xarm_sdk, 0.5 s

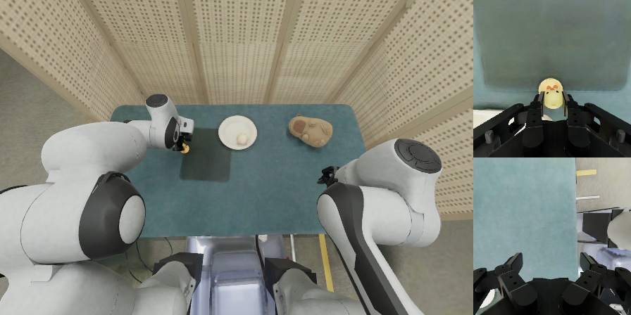R 322 -260 292, -3 1 -100, -100 1 3, 85. L 577 293 69, -1 0 -100, -100 -3 1, 25. Camera 199 27 880, 38 0 -93, 6 -100 3
right.set_servo_cartesian([322.3, -260.2, 291.6, 178.6, 0.4, -90.8])
right.set_gripper_position(850)
left.set_servo_cartesian([576.6, 292.8, 69.4, 179.7, 0.1, -88.3])
left.set_gripper_position(250)

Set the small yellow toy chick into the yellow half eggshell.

left.set_servo_cartesian([581.1, 295.8, 46.6, 179.8, 0.1, -88.4])
left.set_gripper_position(0)
